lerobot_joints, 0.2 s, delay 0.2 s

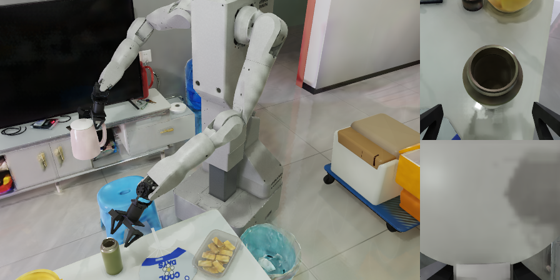R joints 32 -66 0 98 -105 -33 -38, 373 -579 209, 25 -14 -96, -47 -88 0, 32. L joints 29 -2 -18 -43 12 26 -7, 782 67 149, 70 -9 -71, -13 -99 0, 89. Torso joints -345. Base. Camera 1336 932 1270, -65 -50 -56, -61 79 0
{"right_j1.pos": 32.2, "right_j2.pos": -66.4, "right_j3.pos": -0.2, "right_j4.pos": 97.9, "right_j5.pos": -104.5, "right_j6.pos": -33.0, "right_j7.pos": -38.2, "right_grip.pos": 36, "left_j1.pos": 28.8, "left_j2.pos": -2.0, "left_j3.pos": -18.0, "left_j4.pos": -43.2, "left_j5.pos": 12.3, "left_j6.pos": 26.1, "left_j7.pos": -7.3, "left_grip.pos": 99, "t1.pos": -345.0, "forward.pos": 0.0, "left.pos": 0.0, "turn_left.pos": 0.0}

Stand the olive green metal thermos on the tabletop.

{"right_j1.pos": 32.9, "right_j2.pos": -66.6, "right_j3.pos": -1.1, "right_j4.pos": 98.4, "right_j5.pos": -105.2, "right_j6.pos": -33.0, "right_j7.pos": -38.6, "right_grip.pos": 0, "left_j1.pos": 40.2, "left_j2.pos": -5.3, "left_j3.pos": -17.1, "left_j4.pos": -19.0, "left_j5.pos": 11.8, "left_j6.pos": 14.1, "left_j7.pos": -4.6, "left_grip.pos": 99, "t1.pos": -346.9, "forward.pos": 0.0, "left.pos": 0.0, "turn_left.pos": 0.0}
